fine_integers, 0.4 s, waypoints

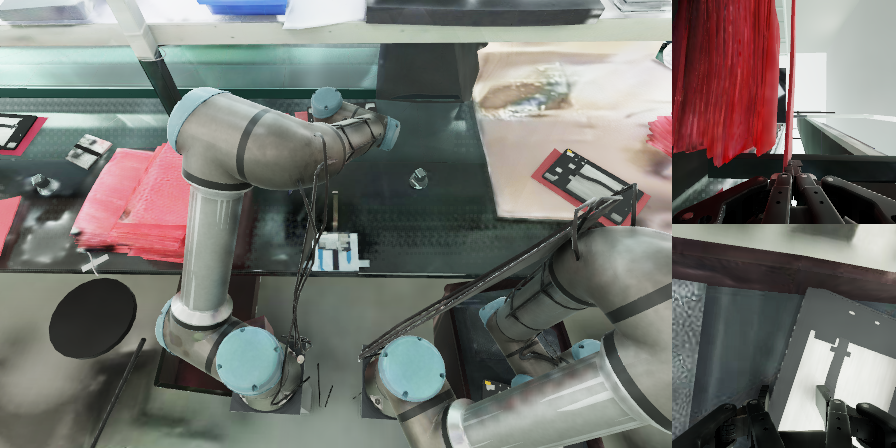R -10 -521 -132, -15 -2 -99, -98 -13 15, 53. L 584 296 169, -1 100 -5, 0 5 100, 3. Camera -117 -23 930, 50 3 -87, 4 -100 -1
-986,-52112,-13152,22707,-19972,-1595,5288,58374,29622,16936,57,-22729,-21548,310

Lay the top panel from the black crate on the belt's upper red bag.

-1412,-51530,-13352,22738,-19924,-1609,5308,58317,29643,17009,74,-22726,-21570,0
